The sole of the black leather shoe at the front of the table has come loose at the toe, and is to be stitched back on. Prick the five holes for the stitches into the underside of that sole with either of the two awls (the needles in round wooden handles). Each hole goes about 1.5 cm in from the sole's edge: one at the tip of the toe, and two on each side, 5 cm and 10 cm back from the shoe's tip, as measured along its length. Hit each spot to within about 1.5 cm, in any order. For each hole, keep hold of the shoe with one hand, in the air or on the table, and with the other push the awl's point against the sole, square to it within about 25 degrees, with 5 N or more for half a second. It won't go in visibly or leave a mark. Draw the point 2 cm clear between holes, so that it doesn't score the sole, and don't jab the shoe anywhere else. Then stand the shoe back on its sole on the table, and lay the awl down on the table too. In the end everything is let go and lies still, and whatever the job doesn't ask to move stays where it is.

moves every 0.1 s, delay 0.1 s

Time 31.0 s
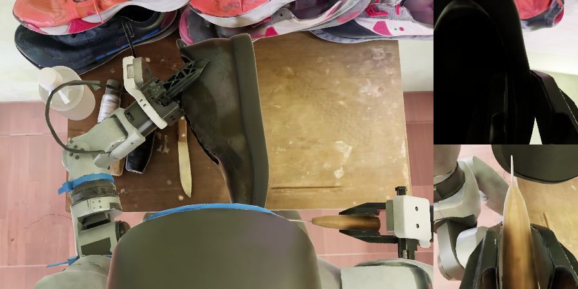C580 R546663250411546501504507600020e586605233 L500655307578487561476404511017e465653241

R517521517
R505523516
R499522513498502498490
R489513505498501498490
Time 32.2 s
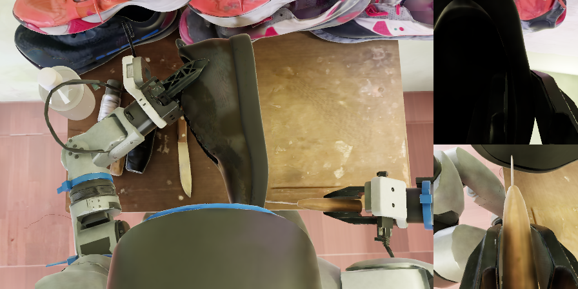C580 R542672257412548502506507600020e585614234 L500656307578489561478403511017e465653241

R486497498 L501496500
R489496498500498504490 L502494500501500496490
R490495498500498504490 L503494500501500495490
R491495499501499504490 L503493500501500495490
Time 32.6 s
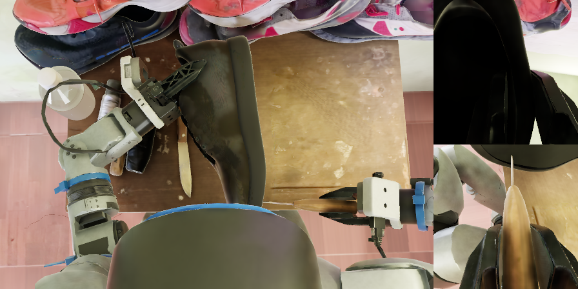C580 R541673257413550502507508599020e585613234 L499657307579492561480403512017e464652241

R491495499501499504490 L503493500501500495490
R491495499501499505490 L503492500502500496490
R491494499501499505490 L503493500502500496490
R491494499501499505490 L503493500502500495490
R491494499501499505490 L503493500502500495490
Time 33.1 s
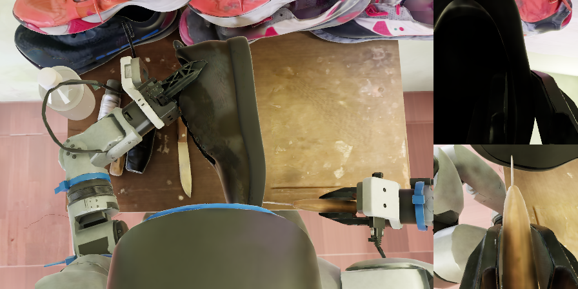C580 R541673256413550502507508599020e585613234 L499657307579492561480403512017e464652241

R491494499501499505490 L503493499501500496490
R491494499501499505490 L504493500501500496490
R491494499501499505490 L503492500502500496490
R490494499501499505490 L503493500502500495490
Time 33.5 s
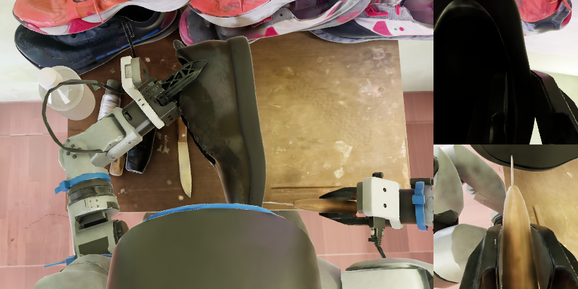C580 R541673256413550502507508599020e585613234 L499657307579492561480403512017e464652241

R490494499501499505490 L503493499501500496490
R507495500501499505490 L503493500501500496490
R523497502501499505490 L503493500501500496490
R531498506501499504490 L502494499502500496490
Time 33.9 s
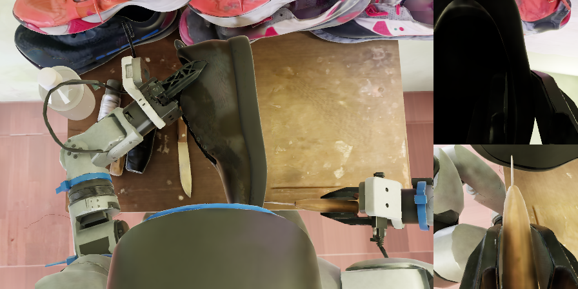C580 R542673256412548501505508600020e585614234 L500656307579490561478403512017e464652241

R534502511 L500497500
R524505523
R515510533
R503511534
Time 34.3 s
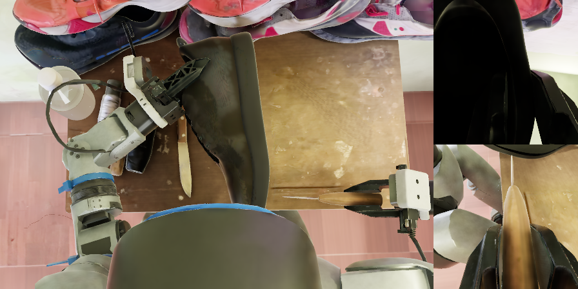C580 R551673259411545500503507600020e584619235 L500655307578486561475404510017e465653241

R498511528499502499490
R489506514
R483503505
R483500499
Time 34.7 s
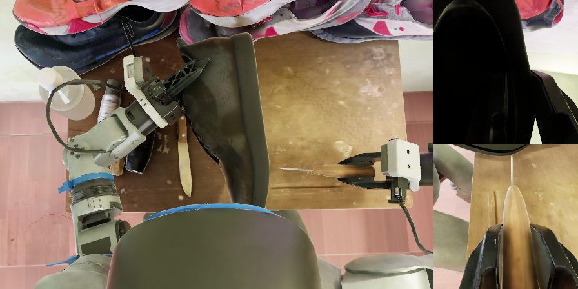C580 R549676270411545502505506600020e580626241 L500655307578487561475404511017e465653241

R484501498
R486501497
R487500497
R485499497
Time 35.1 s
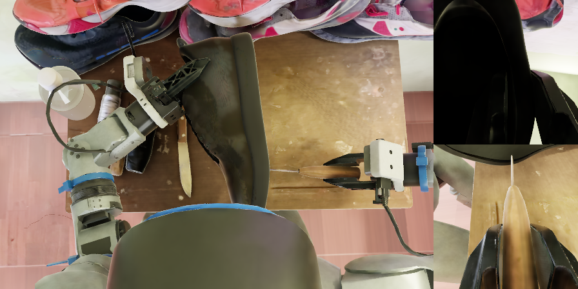C580 R544677270411545501504506600020e581624241 L500655307578487561475404510017e465653241

R483499497
R484499497
R486498497 L501497499
R488497498500499503490 L502496499
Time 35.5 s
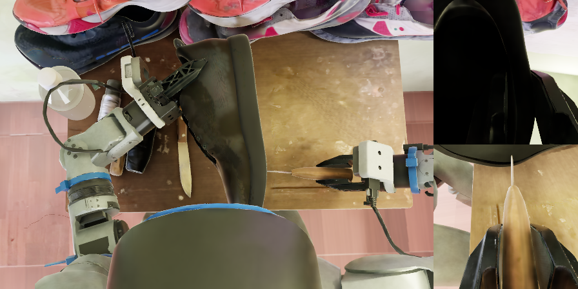C580 R541677269412548501506507600020e582622240 L499656307578490561478403511017e464652241

R490496498500499503490 L503495499501500497490
R490496498500498504490 L503495499501500497490
R490496498501498504490 L503495499501500497490
R491496499501498504490 L503495499500500496490
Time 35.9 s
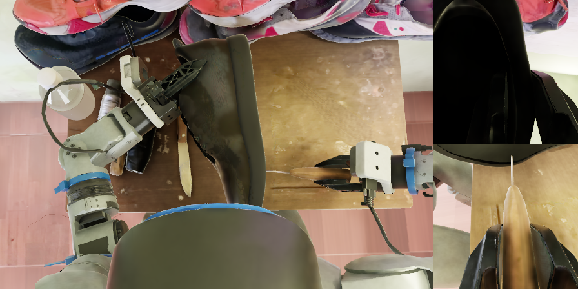C580 R541678269413549502507508599020e583621240 L499656307578490561479403511017e464652241

R491496499501498504490 L503495499500500496490
R491496499501498504490 L503495499501500496490
R491496500501498504490 L503494499501500496490
R491495500501498504490 L503494499501500496490
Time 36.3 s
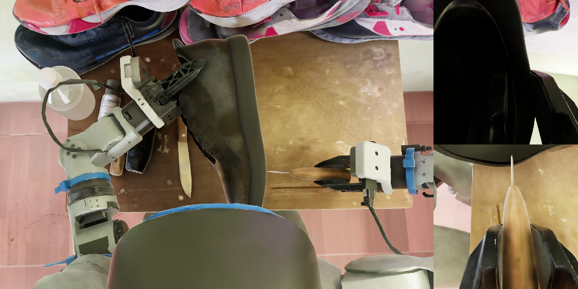C580 R541678269413549502507508599020e582622240 L499657307578491562480403512017e464652241

R504495500501498504490 L503494499501500496490
R518495501501499504490 L503494499501500496490
R532496504501502504490 L503492498503500505490
R542499509502507501490 L500492498504500515490
R539502518503521500490 L501490498506500525490
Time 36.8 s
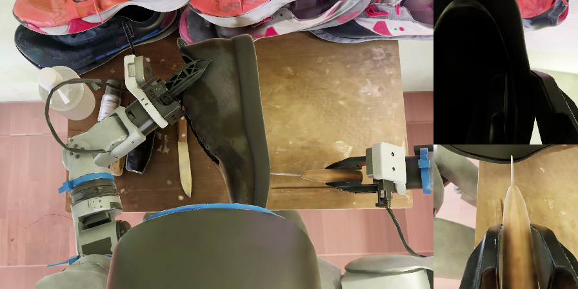C580 R547677269411545501505509599020e581624239 L501655307579492560482402510017e465653241

R531504521504531500490 L502489499507500530490
R525504524504538501490 L508489499506502533490e510499507
R522504527505540501490 L513490499505504534490e511496513
R521504527505541501490 L520491500505507534490
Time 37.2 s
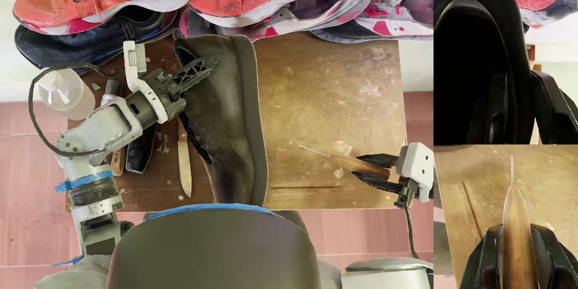C580 R558679274417546533540506592020e581626235 L503652306579516559518402503017e467652242

R521504527505541501490 L523496500503509535490
R520505525504538501490 L530501500501512534490
R519506523504535501490 L532503501499512533490
R513513515502524501490 L534509501497513533490
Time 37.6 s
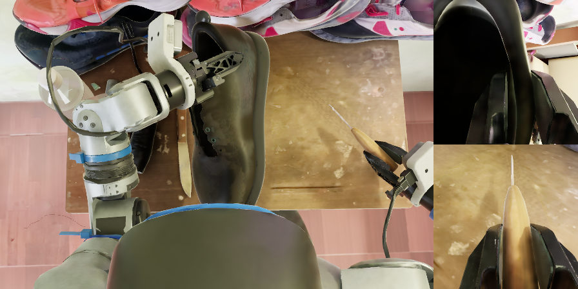C580 R565682282442544569577502564020e581627229 L511649307574545551556417492017e471648251

R508518509501515501490 L535514500496513533490
R505520504500507500490 L536521499495513533490
R505517501500503499490 L535528498496512535490e533470521
R505509500 L532535500499508534490e533472514
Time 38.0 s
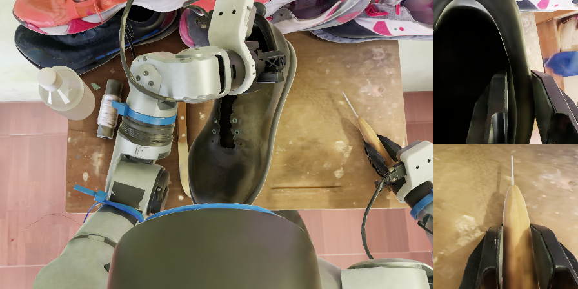C580 R567688285455542579587502549020e577632228 L526652307561570537579442480017e478639262

R504503500 L530540500503507532490
R502501499 L524541503508503525490
R502501499 L520540506510499518490
R502501499 L512534507510497512490
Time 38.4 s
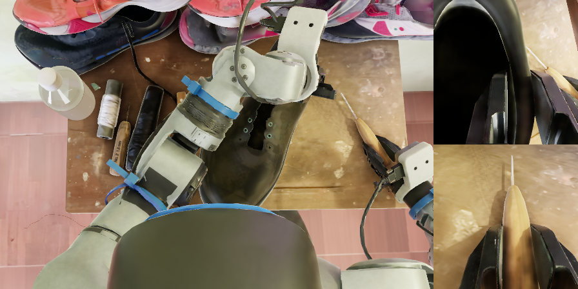C580 R567689285454541579587501550020e576634229 L539663304542585532589468469017e488631265

R502502499 L506527508509497508490
R502502499 L499520509507497505490
L498516507505498503490
L496509506503498503490
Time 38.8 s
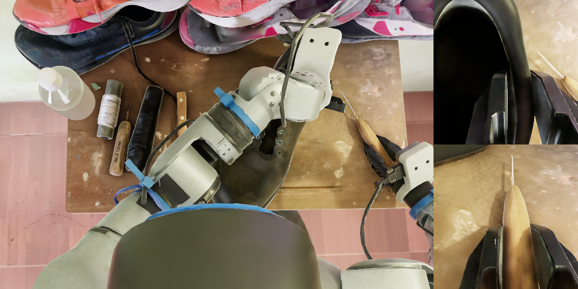C580 R567689285454541579587501550020e576634229 L543673305536585539592476468017e492630264

L496504505503498502490
L496502505502498502490
L496502505502498502490
L495502505502497502490
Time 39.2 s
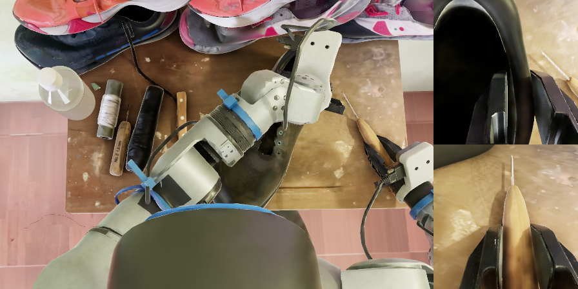C580 R567689285455541579587501549020e576634229 L543674305535585539592477467017e492630263

L495502505502497501490
L495502505502497501490
L495502505502497501490
L495502505502498501490
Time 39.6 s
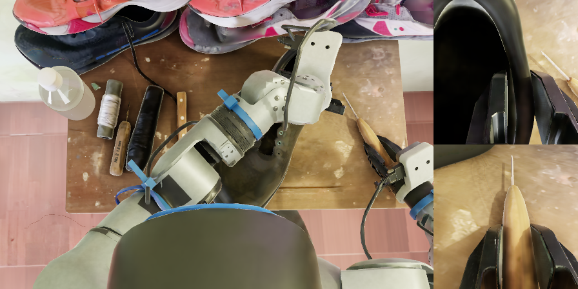C580 R567689285455541579587501549020e576634229 L543674305535585540592478467017e492630263

L495502505502498501490
L495502506501498501490
L495502506501497501490
R500501500499500500517 L495502505501497501520
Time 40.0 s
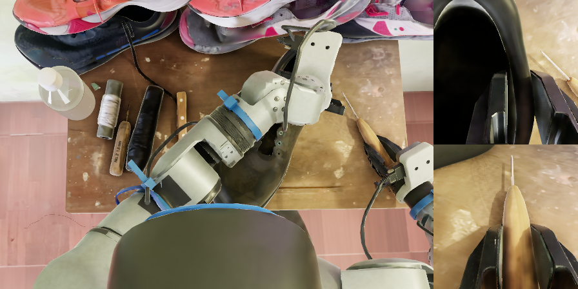C580 R567689285455541579587501549020e576634229 L543674305535585540592478467017e492630263

R500501500499500500517 L495502505502497501520
R499500500500500500514 L495502505502498502516
R499498500 L495500505502498502500
R499498500 L495501504501498502500
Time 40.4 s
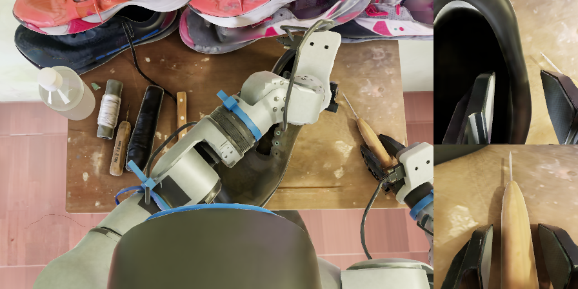C580 R568690285456543579587502548035e576634229 L543674305536585540592477467035e492631263

R498498501 L497500503
R499498501 L498500502
R500488499 L495487498
R500477498 L493473494
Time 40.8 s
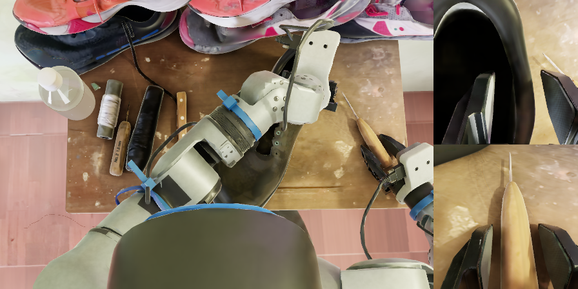C580 R568689285456542579588501548036e576633228 L542674306533585542593479469036e492631263

R500468493 L491459487500504498500
R501464491 L490451484500508497500
R502464492 L484454490502512495500
R502467493501501503500 L482461495503515494500
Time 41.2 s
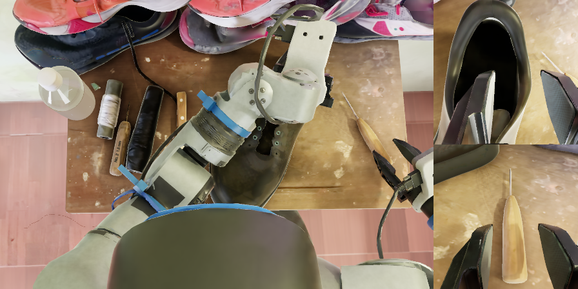C580 R570679281455544578587500549036e582622225 L537661304534584543592479468036e489633263

R503471497503501502500 L483471497503515494500
R503476498 L488476496502514494500
R501485501 L495484496501510496500
R501492502 L501491496500507497500
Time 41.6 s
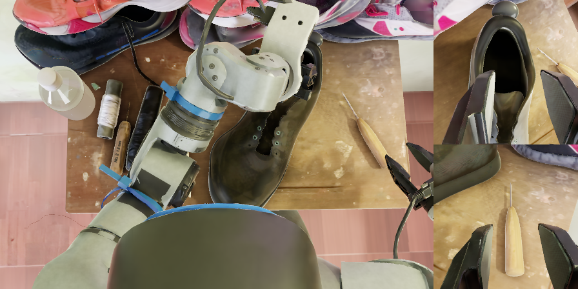C580 R571671278455543578587501549036e585614223 L531652305542581541587476457036e485633265

R500496503 L503496496500504498500
R501497502 L502498497500503499500
R501498502 L503499496500503499500
R501498502 L503499497500503499500
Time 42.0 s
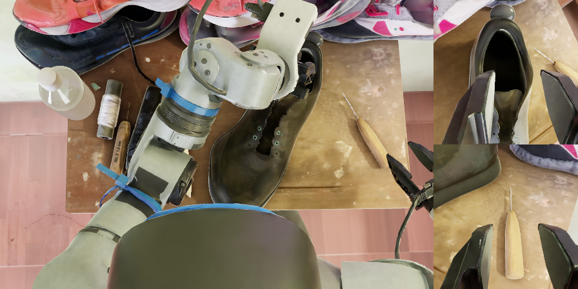C580 R571670278455542579587501549036e585613223 L531650304545580540585475454036e485633266

R501499501 L502499497
L502499498
hold
hold
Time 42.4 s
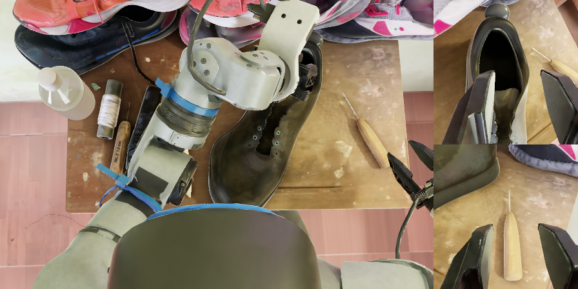C580 R571669279455542579587501549036e585613223 L531650304547579539584474452036e485633266

hold
hold
hold
hold
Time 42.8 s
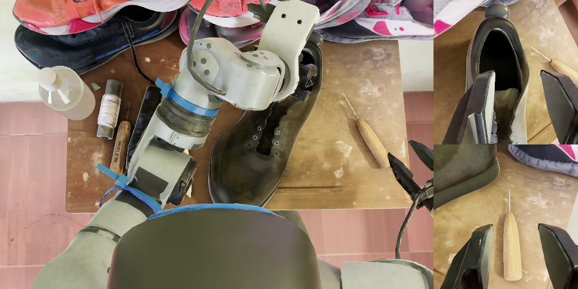C580 R571669279455542579587501549036e585613223 L531650304547579539584474452036e485633266

hold
hold
hold
hold
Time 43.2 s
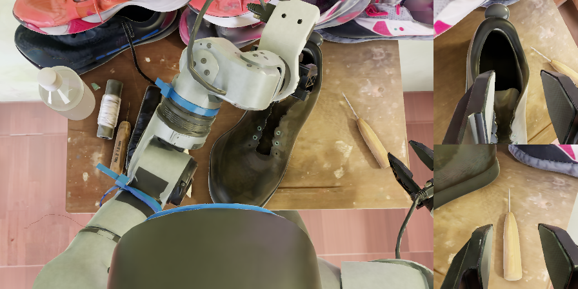C580 R571669279455542579587501549036e585613223 L531650304547579539584474452036e485633266

hold
hold
hold
hold
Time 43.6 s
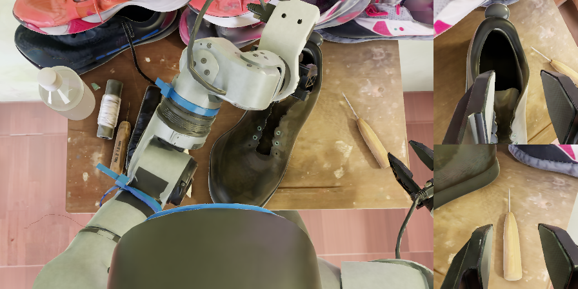C580 R571669279455542579587501549036e585613223 L531650304546579539584474452036e485632266

done
